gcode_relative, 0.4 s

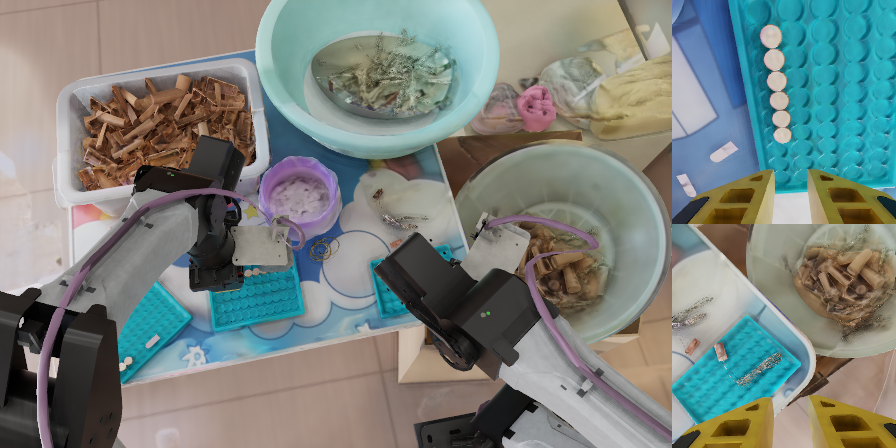R 184 -217 134, 44 -36 -82, -63 -77 0, 17. L 287 89 48, -1 -6 -100, -100 6 1, 17. Camera -1 -12 857, 38 -7 -92, -18 -98 0

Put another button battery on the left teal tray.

T1 G91 G1 X0.0 Y0.0 Z0.0 A0.0 B0.0 C0.0 S18.0
T2 G91 G1 X-0.1 Y0.2 Z-0.4 A0.0 B0.0 C0.0 S17.7
